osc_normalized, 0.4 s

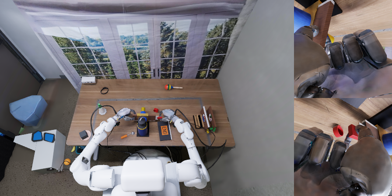R 508 -149 92, 4 44 -90, -100 8 0, 10, tips -39 -159 223, -38 -176 223, -17 -149 123, 4 -150 118, 19 -160 112. L 527 69 117, -5 -57 -82, 100 -8 0, 9, tips -63 150 220, -64 169 221, -35 144 125, -13 145 122, 3 153 113. Camera -113 -18 1442, 53 -2 -85, -7 -100 -2

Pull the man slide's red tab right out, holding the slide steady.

[0.000, -0.017, 0.003, 0.002, 0.003, -0.001, 1.00, 0.000, 0.000, 0.000, 0.000, 0.000, 0.000, 0.000, 0.000, 0.000, 0.000, 0.000, 0.000, 0.000, 0.000, 0.000, -0.006, -0.006, 0.000, -0.003, -0.001, 0.001, 1.00, 0.000, 0.000, 0.000, 0.000, 0.000, 0.000, 0.000, 0.000, 0.000, 0.000, 0.000, 0.000, 0.000, 0.000, 0.000]
